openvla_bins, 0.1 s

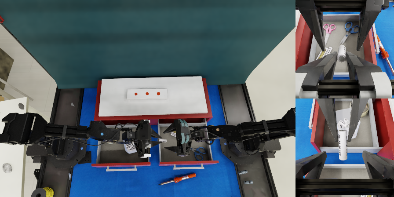R 81 186 796, -82 25 52, -2 -92 40, 61. L 52 183 782, 86 19 48, 2 91 -40, 13. Camera 1012, 0 -41 -91

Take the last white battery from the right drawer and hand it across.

131 128 133 139 133 116 249 122 129 130 126 115 133 25
